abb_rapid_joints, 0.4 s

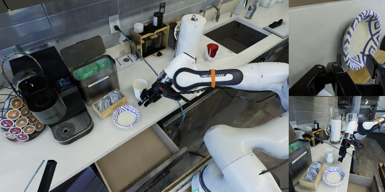R joints -99 68 82 -141 -39 138 17, 475 48 277, 9 68 -73, 6 73 69, 45. Camera 5 335 1021, 54 -34 -77, -53 -85 0
MoveAbsJ [-99.4,68.0,81.9,-141.1,-38.7,137.6,17.0], vmax, fine, tool0;
g_MoveTo 44.7;

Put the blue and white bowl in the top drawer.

MoveAbsJ [-95.2,67.3,77.2,-140.9,-40.4,141.5,18.4], vmax, fine, tool0;
g_MoveTo 44.5;
